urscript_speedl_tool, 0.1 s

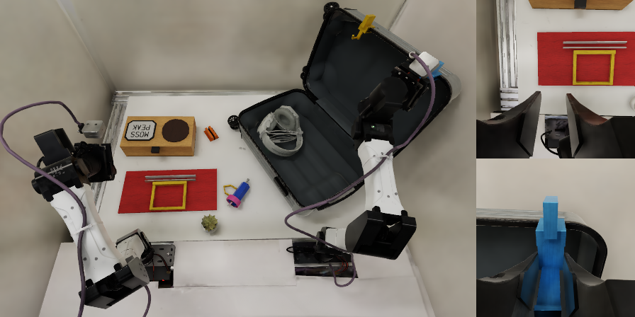R 500 491 534, 85 -19 48, 49 -4 -87, 28. L -371 671 364, -4 74 67, 100 1 5, 31. Camera 950, 1 86 52, 100 -2 0

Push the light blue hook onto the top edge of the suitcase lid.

speedl(in_tool([-0.014, -0.001, 0.040, 0.00, 0.00, 0.00]), a=5) # right
rq_move(255) # right
speedl(in_tool([0.000, 0.000, 0.000, 0.00, 0.00, 0.00]), a=5) # left
rq_move(162) # left
